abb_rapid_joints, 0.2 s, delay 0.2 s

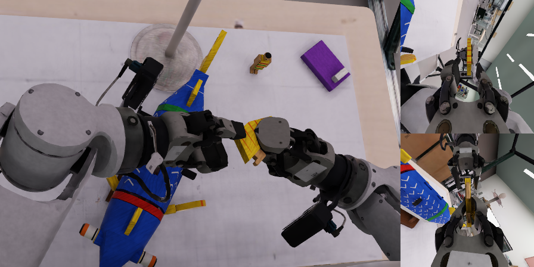R joints -96 -59 69 -91 -133 9 -57, 307 -61 262, 37 91 17, 33 -30 89, 11. L joints 85 -67 -67 -108 -13 28 -55, 299 -13 280, 10 -93 -35, 34 -30 89, 33. Camera 147 199 852, 26 -28 -92, -8 -96 27
T_ROB_R: MoveAbsJ [-95.7,-59.1,69.4,-90.7,-133.4,8.7,-56.6], vmax, fine, tool0;
T_ROB_R: g_MoveTo 10.9;
T_ROB_L: MoveAbsJ [85.2,-67.0,-66.8,-107.9,-13.4,28.0,-55.2], vmax, fine, tool0;
T_ROB_L: g_MoveTo 32.6;

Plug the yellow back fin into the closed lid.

T_ROB_R: g_MoveTo 0.0;
T_ROB_L: MoveAbsJ [84.4,-68.3,-65.6,-106.8,-12.6,27.8,-54.6], vmax, fine, tool0;
T_ROB_L: g_MoveTo 31.8;
